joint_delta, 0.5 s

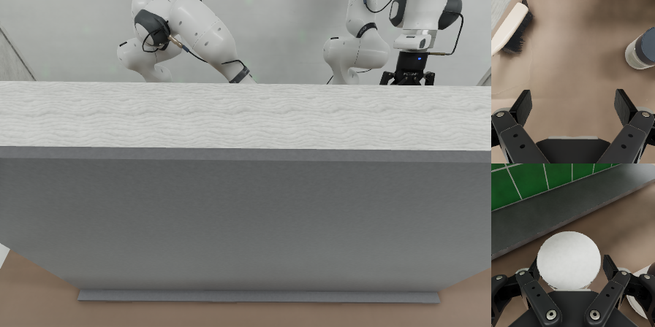R joints 30 31 22 -97 -71 110 121, 575 4 91, 66 -43 -61, -54 -84 1, 87. L joints -15 -61 16 -158 17 127 -7, 371 449 274, 47 0 -88, 0 -100 0, 88. Camera 1055 -30 879, -60 0 -80, -1 100 1

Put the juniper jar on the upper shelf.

R503516501514485496504501 L500500500500500500499500
